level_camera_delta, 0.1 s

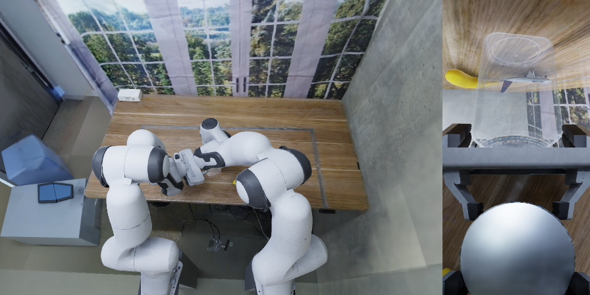R -55 1103 618, 3 100 1, -41 0 91, 77. L -111 1136 594, 88 24 41, -43 0 91, 78. Camera 1235, -1 86 52, 100 2 0

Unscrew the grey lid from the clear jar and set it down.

R481504505497469502485 L512504508500501501495
